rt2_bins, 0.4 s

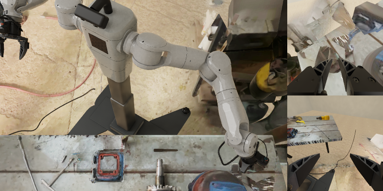R 256 -415 239, 75 30 -59, 39 -92 1, 89. L 69 812 86, -11 52 -84, 99 -1 -14, 27. Camera 515 507 1171, -39 -25 -89, -53 85 0

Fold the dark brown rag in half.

0 128 128 128 128 128 128 2 126 125 138 128 128 128 63
